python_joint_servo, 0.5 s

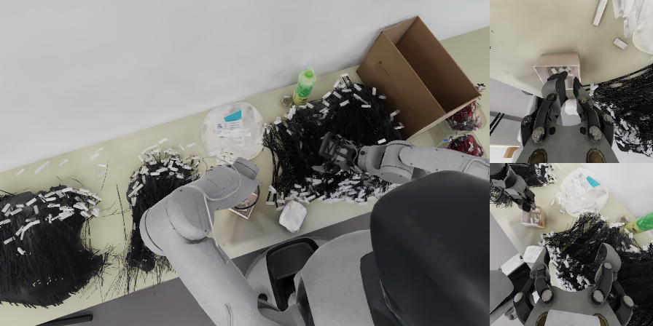R joints -29 -21 16 -131 -22 12 36, 378 -91 235, 49 59 -65, 77 -64 0, 89. L joints -27 -71 60 -100 -123 32 10, 366 176 85, 1 0 -100, 68 -73 0, 9. Camera 186 221 1156, 25 -8 -96, -31 -95 0
right.servo_j([-0.498, -0.373, 0.286, -2.293, -0.379, 0.216, 0.635])
right.gripper.move(0.089)
left.servo_j([-0.473, -1.234, 1.053, -1.748, -2.153, 0.556, 0.175])
left.gripper.move(0.009)

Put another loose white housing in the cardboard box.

right.gripper.move(0.090)
left.servo_j([-0.355, -1.227, 1.067, -1.794, -2.110, 0.457, 0.259])
left.gripper.move(0.003)
